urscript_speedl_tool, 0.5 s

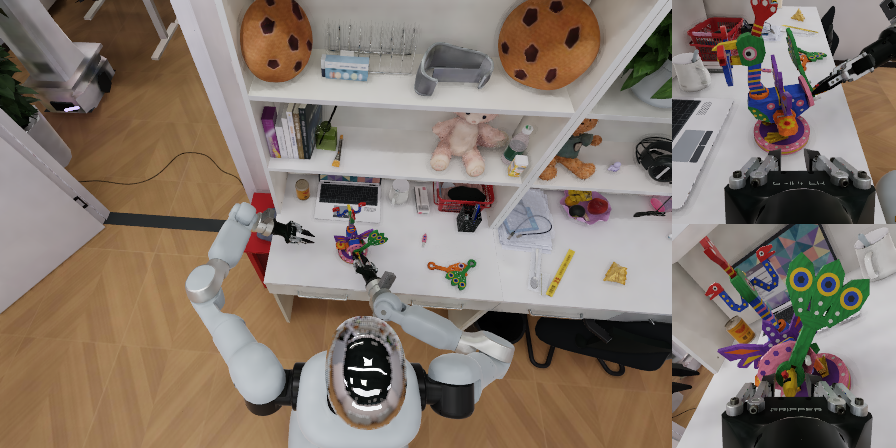R 76 1331 617, -30 40 87, 84 54 4, 36. L -108 1301 671, 83 55 -2, -1 -1 -100, 28. Camera 1442, -1 87 49, 100 1 0

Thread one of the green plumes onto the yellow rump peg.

speedl(in_tool([0.000, 0.000, 0.000, 0.00, 0.00, 0.00]), a=5) # right
rq_move(133) # right
speedl(in_tool([0.000, 0.000, 0.000, 0.00, 0.00, 0.00]), a=5) # left
rq_move(185) # left
